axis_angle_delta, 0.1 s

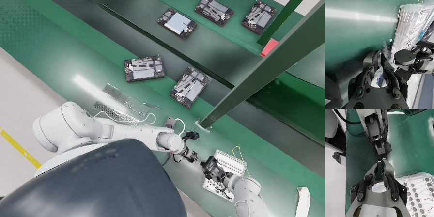R 361 -118 55, -34 69 -64, 94 28 -19, 7. L 354 -77 25, 35 -61 -71, 37 -61 70, 1. Camera 199 14 1029, 14 24 -96, 85 -52 0

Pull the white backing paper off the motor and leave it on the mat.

right position: 0.0 0.0 0.0; rotation: -0.89 0.16 0.43 0.1; gripper: 0.2
left position: 0.1 0.1 -0.1; rotation: 0.93 0.37 0.06 1.6; gripper: 0.0
